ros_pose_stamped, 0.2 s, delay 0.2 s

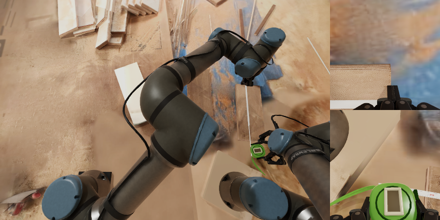R 162 -416 18, -9 42 -90, 99 9 -6, 58. L 518 -412 15, 0 -9 -100, 100 -10 1, 1. Camera 74 -1 761, 36 1 -93, 1 -100 0
right_pose: {position: {x: 0.1622, y: -0.4159, z: 0.0176}, orientation: {x: -0.663, y: -0.715, z: -0.126, w: 0.183}}
right_gripper: {position: 0.0582}
left_pose: {position: {x: 0.5178, y: -0.4122, z: 0.0147}, orientation: {x: 0.740, y: 0.671, z: -0.031, w: 0.032}}
left_gripper: {position: 0.0014}

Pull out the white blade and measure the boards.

right_pose: {position: {x: 0.1653, y: -0.4030, z: 0.0297}, orientation: {x: -0.661, y: -0.716, z: -0.126, w: 0.184}}
right_gripper: {position: 0.0179}
left_pose: {position: {x: 0.5206, y: -0.3942, z: 0.0266}, orientation: {x: 0.737, y: 0.674, z: -0.030, w: 0.029}}
left_gripper: {position: 0.0003}
